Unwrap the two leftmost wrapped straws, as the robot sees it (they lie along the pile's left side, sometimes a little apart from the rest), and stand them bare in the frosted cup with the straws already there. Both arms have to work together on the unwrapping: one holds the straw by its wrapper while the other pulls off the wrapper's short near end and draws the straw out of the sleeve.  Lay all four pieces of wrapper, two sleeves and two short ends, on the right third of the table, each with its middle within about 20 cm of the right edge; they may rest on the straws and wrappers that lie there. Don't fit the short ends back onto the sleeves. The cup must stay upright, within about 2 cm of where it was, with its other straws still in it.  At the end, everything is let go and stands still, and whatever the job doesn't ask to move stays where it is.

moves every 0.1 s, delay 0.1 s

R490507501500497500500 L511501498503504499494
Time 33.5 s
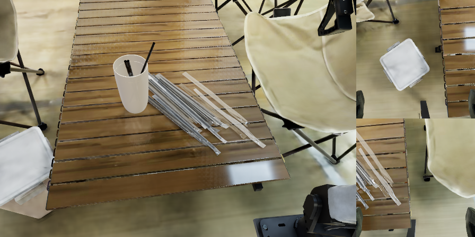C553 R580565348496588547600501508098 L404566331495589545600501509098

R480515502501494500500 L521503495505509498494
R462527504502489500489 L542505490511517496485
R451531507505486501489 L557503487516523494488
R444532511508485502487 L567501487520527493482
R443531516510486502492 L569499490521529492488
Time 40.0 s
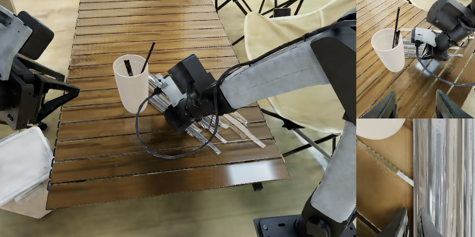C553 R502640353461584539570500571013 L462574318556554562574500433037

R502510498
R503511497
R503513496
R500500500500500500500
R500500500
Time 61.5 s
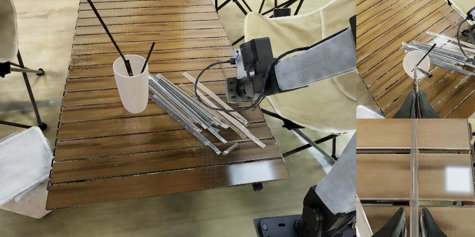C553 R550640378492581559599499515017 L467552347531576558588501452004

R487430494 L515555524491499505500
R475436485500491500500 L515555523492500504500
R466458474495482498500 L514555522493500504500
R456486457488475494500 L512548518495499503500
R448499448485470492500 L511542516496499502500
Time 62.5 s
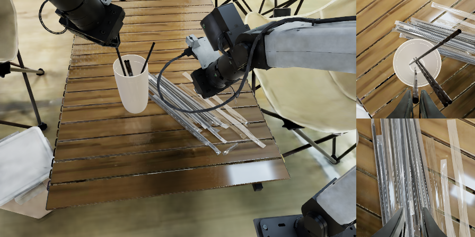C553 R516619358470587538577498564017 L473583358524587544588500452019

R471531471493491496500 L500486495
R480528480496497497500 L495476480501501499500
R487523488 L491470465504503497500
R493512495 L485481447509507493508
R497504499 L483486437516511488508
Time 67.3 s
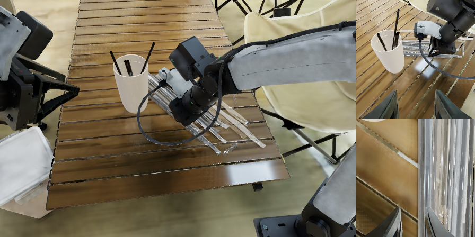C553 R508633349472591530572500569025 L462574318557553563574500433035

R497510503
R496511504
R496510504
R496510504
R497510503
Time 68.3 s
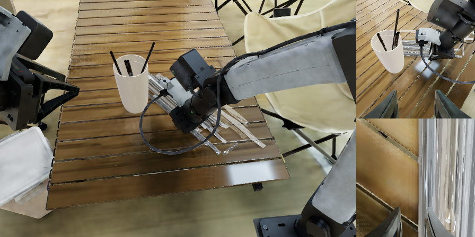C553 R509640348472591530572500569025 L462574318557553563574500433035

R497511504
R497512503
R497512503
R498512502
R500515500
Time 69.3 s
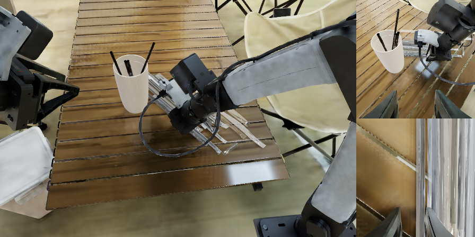C553 R507641350468589533572500569025 L462574318557553563574500433035

R501503499
R501505499
R501505499499500499495
R501505499499500499495
R501505499500500499495
R501505499500500499495
R502505500500500499495
R502505500499500499495
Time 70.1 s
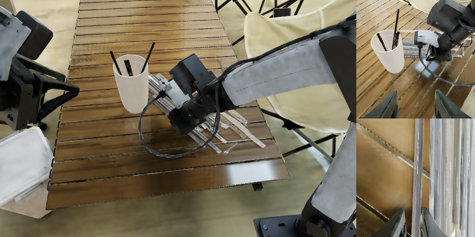C553 R506641349468589533572500570016 L462574318557553563574500433035

R503505500499500499495
R503505500499500499495
R503504501499501499495
R503505501499500499495
R503505501499501499495
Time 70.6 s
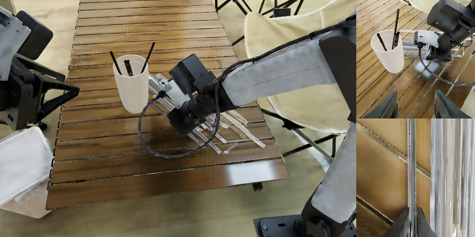C553 R506641349468589533572500570007 L462574318557553563574500433035

R503504501500501499495
R503504501500500499495
R504491502499500499508
R506478504
R511453506
R512430509
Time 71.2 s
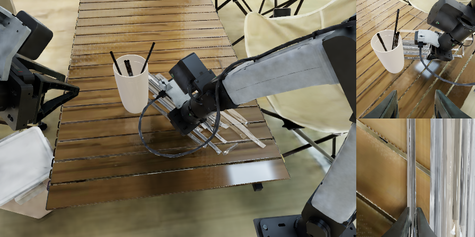C553 R508639348470590531572500569007 L462574318557553563574500433035

R519431510500507502500
R526448505497513502500
R532478495491522500500
R531495493487529499500
R530497496488534500500
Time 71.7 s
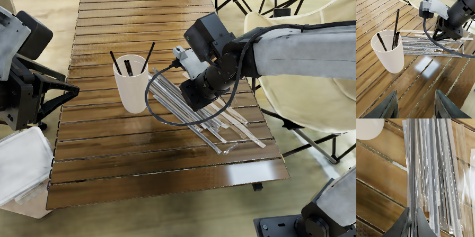C553 R516621350475591532583503556007 L462574318557553563574500433035

R532492500490538502500
R535490502492540502500
R537489502492540503500
R536488501493540503500 L511506500501501499500
R536489501493540502500 L522511501503502497500
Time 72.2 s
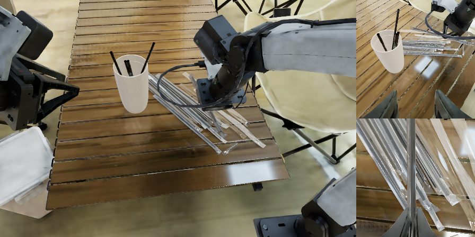C553 R527622348488595528598507518007 L462574318557553563574500433035

R536489500492540502500 L542520503505503494500
R536490500492539502500 L554522508509502491500
R537490499492539502500 L562521513511500488500
R537491497492539501500 L565517518513498485500
R534492497492539501500 L566509521515498482500
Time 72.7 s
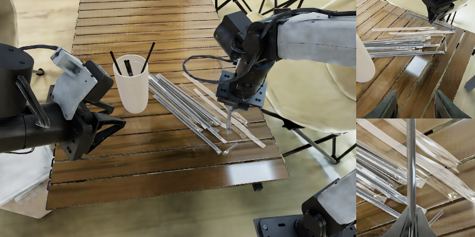C553 R542622347500598517593506464007 L484593315566552554563500422035

R532492497491538501500 L568503521516498479500
R526493497491538501500 L570497520518499477500
R521496496489538501500 L572496518518501475500
R522504494490530501500 L572495520517501475500
R527509493492522501500 L571494523516501476500
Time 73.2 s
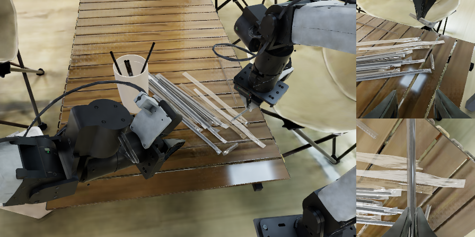C553 R552620347506600507568502427007 L511611318575539554558502418035

R521514493494513501500 L570491530513499479500
R512519493496507501500 L571484537512498480500
R503513496498503501500 L562483538510497483500
R499507500 L550490535507498488500
R499502503 L533496527505498493500
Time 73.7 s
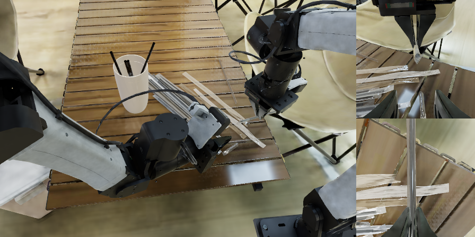C553 R558625345507600502559497419007 L534617328580525555557500418035

R499502502 L523499520503498496500
R500502501 L512498514503498497500
R500502500 L506496511502498498500
L502496508502498498500
R500502500 L502496508502498498500
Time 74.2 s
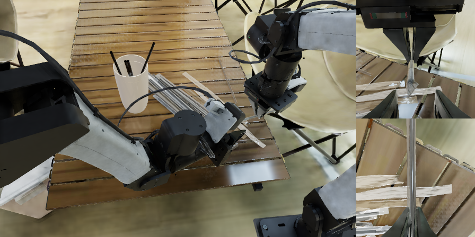C553 R558625345507600503559498419007 L541618332580521556557500418035

L502496508502498498500
R500502500 L502496508502498498500
R500502500 L502496508502498498500
L502496508502498498500
L502497507
L501498504
L500499502
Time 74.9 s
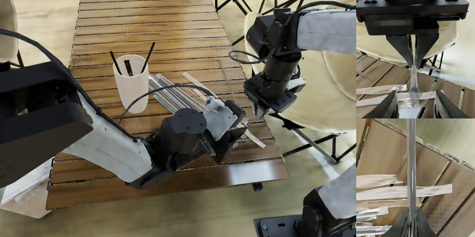C553 R558625345506600502559498419007 L542617333580519556557500418035

hold
hold
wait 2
L501499502500499500495
L502497503500499500495
L502497503500500500495
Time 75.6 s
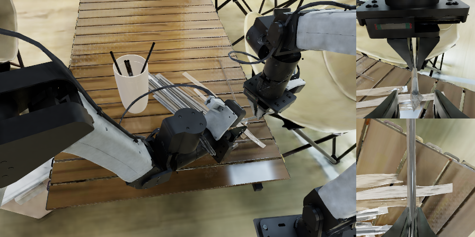C553 R558625345506600501559498419007 L542616334580518557558500418031

L501499502500500501495
L500502500499500502495
L500503499499500502495
L500503499499500502495
L500503499499500502495
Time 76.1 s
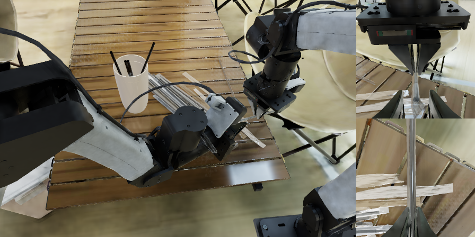C553 R558625345506600502559498419007 L542615334580517557558500419023

L500503499499500502495
L500503499499500502495
L500502499499500501495
L501501499499500501495
L501500499500500500495
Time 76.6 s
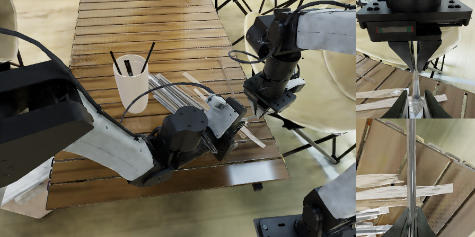C553 R558625345506600502559498419007 L542616334580519557558501419015

L501499499500500500495
L500499499500501500495
L500499499500501500495
L501499498500501500495
L501499498500501500495
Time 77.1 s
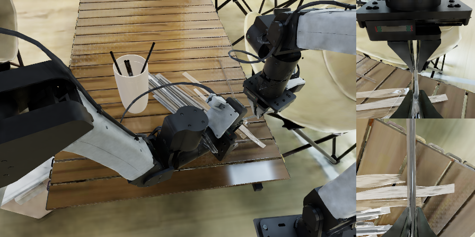C553 R558625346505600502559499419007 L542616335580519558559501419006

L501499498499501500495
L500499499499501500495
L496494495500501500508
L492489492
L484482487
L478476482
R502500500 L475474480
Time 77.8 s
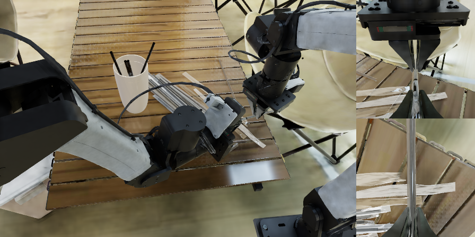C553 R557625346504600502559499419007 L539614333579520557558501419007

R502500499 L477475481
R502500499 L481498485
R502501499 L484519487
R501501499 L494539487499500499500
R501501498 L504549485498500501500
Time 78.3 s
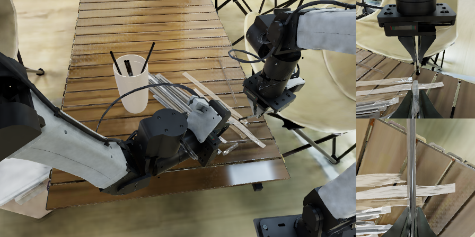C553 R557625346505600502559499419007 L533614329579520558559501419007

L519544485497500502500
L529533486496500502500
L535517491496499500500
L532514493496499501500
L519517494495498503500
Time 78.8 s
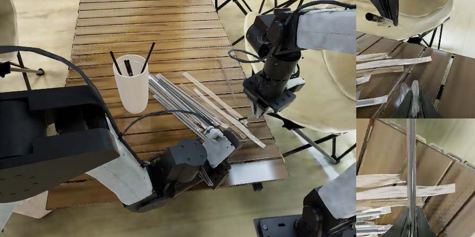C553 R557625346505600502559499419007 L542630324579527556557502418007

L510522495495498505500
L502520496495499505514
L500514497496499503513
L499508496497499501508
L499506497
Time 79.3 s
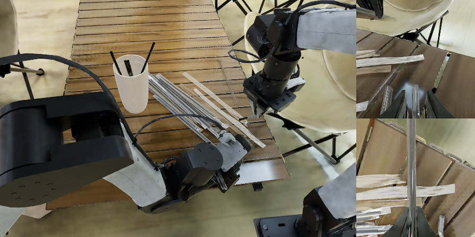C553 R558625346505600502559499419007 L546634323577531556558502419019

L500505497
L500505496
L497497498
L493489501499500498500
L487473505501500496500
L483456508502501494500
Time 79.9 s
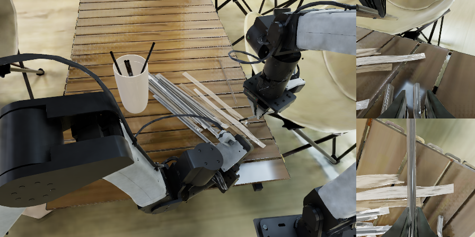C553 R558625345506600502559498419007 L545635323576532556559503419019

L480439513504501491507
L481431514505502490507
L490446515505503491500
L499466515504504494500
L510493514502504497495
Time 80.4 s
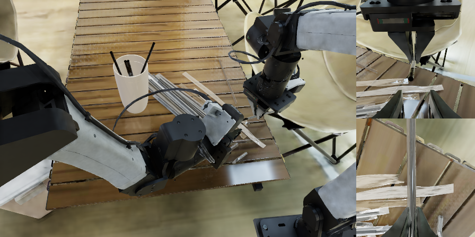C553 R558625345506600502559498419007 L539615331577521560561501421026

L520505513501504498495
L521513508500504500495
L515516504499504501500
L507509501499503500500
L504502500
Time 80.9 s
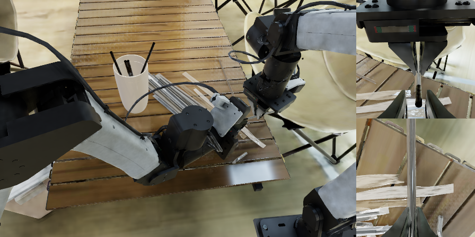C553 R558625345506600502559498419007 L544617336578519559560501420020

L503500499
L502501498
L502501498
L502501498
L502502498
L502502498
L502501498
L502501498
L502501498
L502501498
L502501498
L502501498
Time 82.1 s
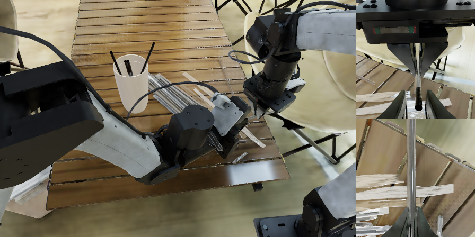C553 R558625345506600502559498419007 L545617337579519559559501420020

L501501499
hold
hold
hold
hold
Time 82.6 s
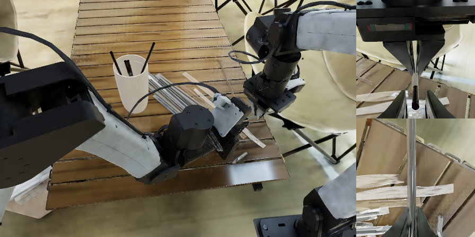C553 R558625345506600502559498419007 L545618336580519557558501419020

L500498500500500499495
L499497500500500499495
L499498500500500499495
L499498500500500500495
L499498500500500500495
L500498499500500500495
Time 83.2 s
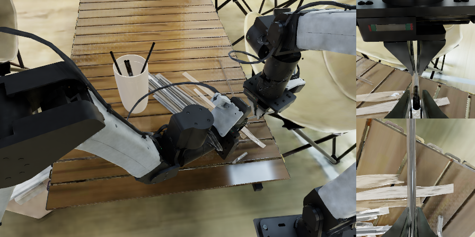C553 R558625345506600502559498419007 L545618336580519557558501419010

L500498499500500499495
L500498499500500499495
L499498500
L499498500
L499497500
L494492496500499500508
L488486492
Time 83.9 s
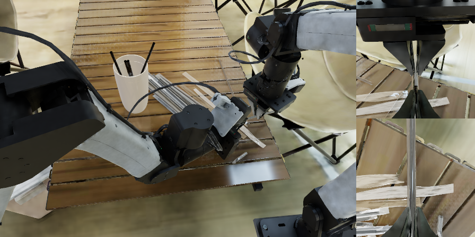C553 R558625345506600502559498419007 L545618336580519557558501418004

L476476483
L464466475
L455460468
L451457466
L449457464501498498500
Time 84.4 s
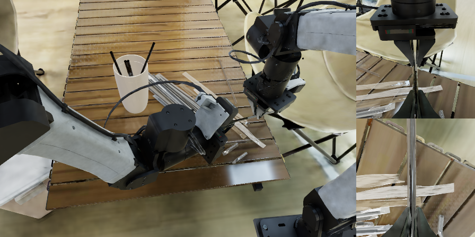C553 R558625345505600502558499419007 L532609327580521556557501418004

L448457464501498498500
L448459464501498498500
L448462464
L446461464
L443461465
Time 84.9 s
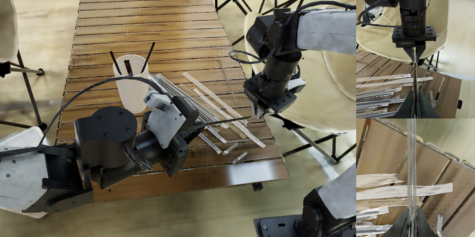C553 R558625345506600502558498419007 L513592313581517556557501418004

L442458478498495502500
L441465493496491507500
R497501509502495500500 L445472510493488512500
R494501517504490499500 L447469520492486513500
R489502532508480497500 L447466523491486512500
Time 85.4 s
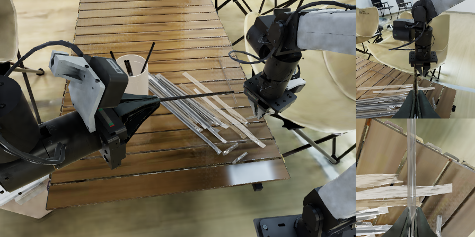C553 R558625345506600502560498420007 L494568310578511562562499422004

R485502545511473496500 L448466519491487511500
R480502555514467495500 L449466516491489510500
R479501558516465495500 L451464513491491509500
R478501559517464495500 L454466517487490511500
R478500560517463495500 L459468520484490513500
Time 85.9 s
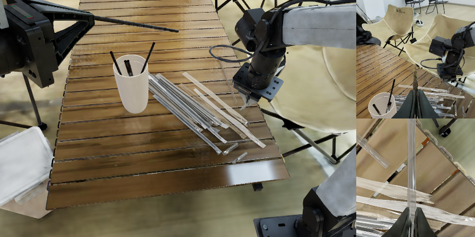C553 R553627361507598517585503447007 L471540323560518578580499440004

R476499562518463495500 L474485531476492518500
R475498563518462495500 L486504538469494521500
R475498559519462495500 L495521533468496521500
R476498556519462495500 L497530522469497520500
R477500552518465496500 L494529503475498516500
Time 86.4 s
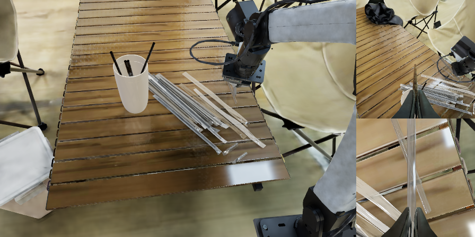C553 R547629377503594534599503485007 L467531343544546577587499450004

R477502551516467497500 L490515493482498511500
R478513544513476500500 L488511487489499508500
R481524537509485502500 L489510487492499506500
R486525527507492503500 L491511488494499505500
R488522519505495504500 L493507491496500503500
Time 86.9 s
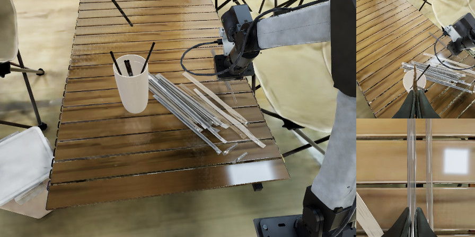C553 R543638389497590544599496516007 L467536345538563568588499452004

R490509515505497505500 L494504493498500502500
R491504512504498505500 L495503494
R492503509503498504500 L496502494
R493504507502498504500 L496502494
R493505506501498504500 L496502494
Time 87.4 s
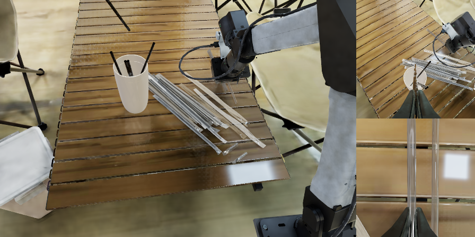C553 R542639392495588547598496517007 L466536345537564567588499452004

R493505506501498504500 L497502494
R494505505501499504500 L497502493
R494505505501499504500 L497502493
R494505505501499504500 L497502494
R494506505501499504500 L497502493
R494506505501499504500 L497502493
R495505504500499503500 L497502494
R496504503500499503500 L497502493
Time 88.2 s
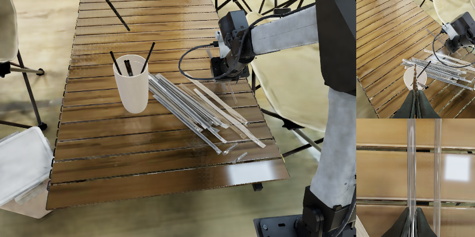C553 R541639393494588547598497518007 L466536345537564567588499452004

R496504503 L497502493
R496504503 L497502493
R496504503 L497502494
R496504503 L497502494
R496504503 L497502494
R497503503 L497501494
R497501502 L497501494
R498499502 L497501494
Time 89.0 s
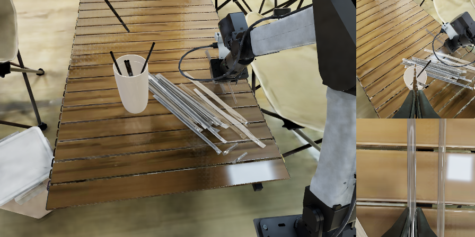C553 R540640393492588547598498519007 L466536344537564567588499452004

R499498502 L497501494
R499499501 L497501495
R499498501 L497501495
L497501495
R499499501501500500514 L499510497498500503500
R500499501501500500510 L501519500496500504500
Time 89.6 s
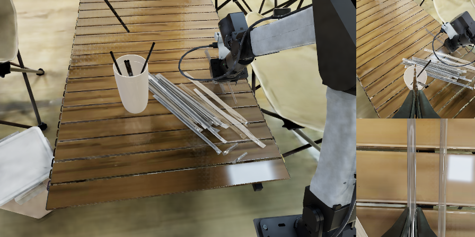C553 R540640393492588547598499519011 L466536344537565567588499452004

R499499501501500500505 L504536505492500506500
L507547510490500507500
R500493500 L510552515490500507500
R500486500 L512554519490500506500
R500473500 L513554520491500506500
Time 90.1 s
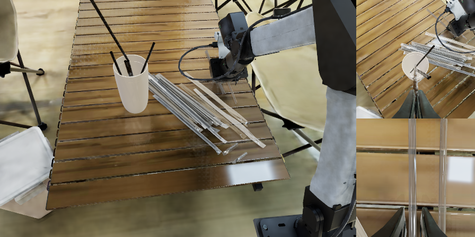C553 R540640393492588547598499519017 L468555348531577556588499452004

R500460500 L513552520492500506500
R499447502 L512552519493500505500
R499438502 L511552518494500505500
R500441501 L509547515495500504500
R500448498 L508541513496500503500
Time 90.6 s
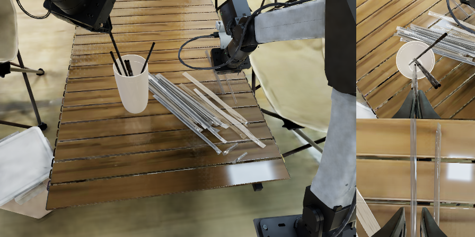C553 R540628395492588548598499519017 L472576355525586545588499452004

R501462495 L506529509498500502500
R502470494 L505521506499500502500
R502476495 L502512503500500502516
R501477497 L501508501500500501516
R500477499 L500507499499500502510
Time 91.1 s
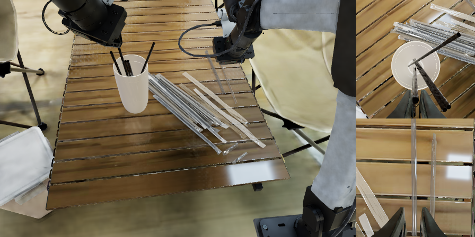C553 R540624394493589545598499519017 L473583358524586544588499452014

R500476501503500501500 L500507497
R499476502504500501500 L499507497
R499476502504500501500 L499506497
R499477502504500501500 L498495494
R499478501504500501500 L496484491
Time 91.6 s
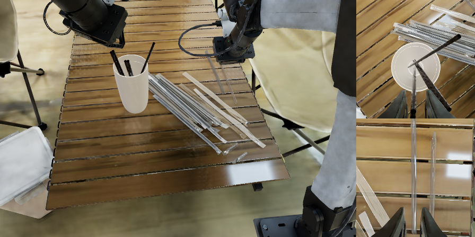C553 R540623393493589544598498519017 L474584359524586544588499452019

R499477502504500501500 L488468477502500500500
R499477502504500501500 L481458463506500498500
R499477502504500501500 L474464451508500497500
R499478502504500501500 L472468447511500495500
R499478502504500501500 L477480457509500496500
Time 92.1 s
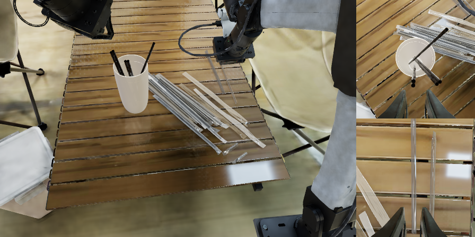C553 R540623393493589544598498519017 L468571348528582550588499452019

R500479501504500501500 L486489472508500497500
R500483501503500501500 L495496489505500499500
R500485500 L498501496
R500486500 L500500498
R500486500 L499500497
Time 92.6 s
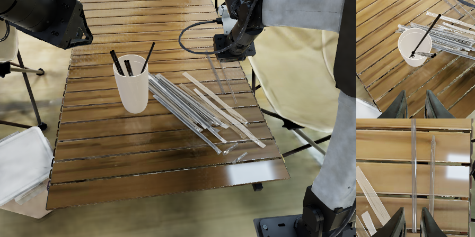C553 R540621393492589546598499519017 L464568341530578555588499452019

R500486501 L499500497
R500486501 L499501497
R500487501 L499501496
R500489501 L499500496
R500490501 L499501496
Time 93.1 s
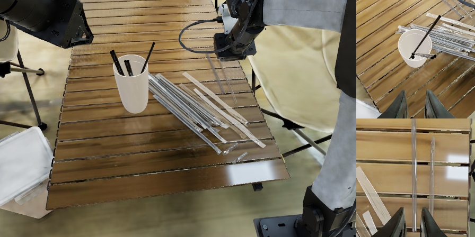C553 R540620393492588546598499519017 L464568341531578555588499452019

R500490501 L499501496
R500490501 L499500496
R499490501 L499501496
R500493501 L498500496
R500497500 L498501497
L498501497
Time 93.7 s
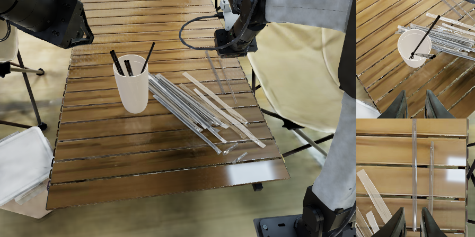C553 R540618394492588548598499519017 L465568341531578555588499452019

L498501497
L498501496
L498501496
L498500496
L498497497
L498497497
